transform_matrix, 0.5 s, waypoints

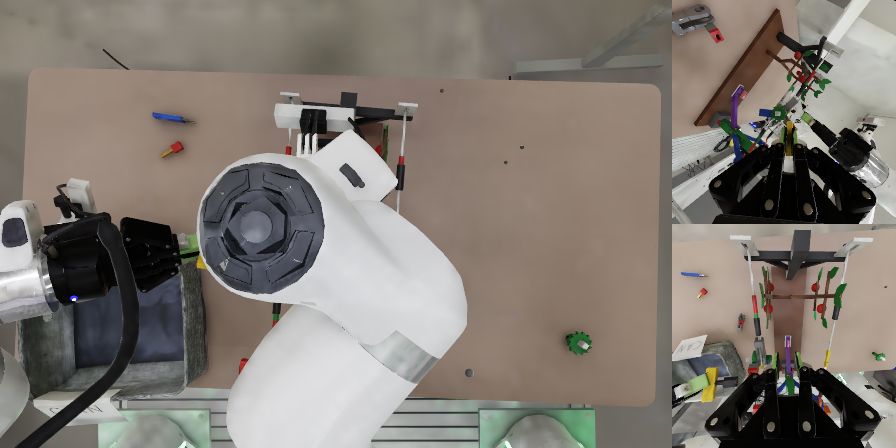R 471 23 278, 4 -4 -100, -1 -100 4, 31. L 443 179 272, 19 -91 -36, 58 -20 79, 10. Camera 455 -8 852, 2 2 -100, -1 -100 -2
right matrix: 0.999 -0.011 0.039 0.471 -0.009 -0.999 -0.040 0.023 0.039 0.040 -0.998 0.278; gripper: 0.031
left matrix: 0.791 0.583 0.185 0.443 0.358 -0.196 -0.913 0.179 -0.496 0.788 -0.364 0.272; gripper: 0.010

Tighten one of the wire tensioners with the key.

right matrix: 0.988 0.117 0.100 0.428 0.127 -0.987 -0.098 -0.162 0.088 0.110 -0.990 0.262
left matrix: 0.759 0.609 -0.231 0.403 0.317 -0.655 -0.686 0.101 -0.569 0.447 -0.690 0.377; gripper: 0.000
